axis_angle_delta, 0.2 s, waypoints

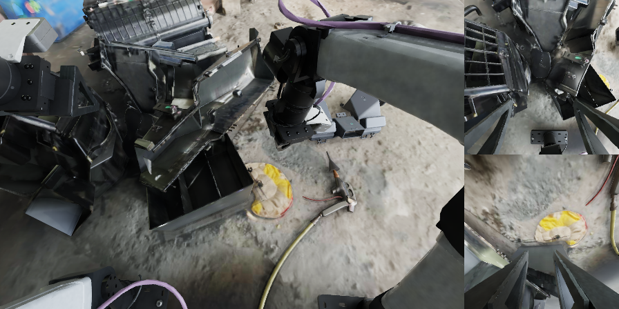R 340 -75 142, 3 9 -100, -94 -33 -6, 36. L 276 297 315, 46 -1 -89, 1 -100 1, 90. Camera 55 3 549, 51 6 -86, 6 -100 -4

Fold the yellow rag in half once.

right position: 0.6 2.1 -1.4; rotation: 0.28 0.34 -0.90 7.5; gripper: 3.6
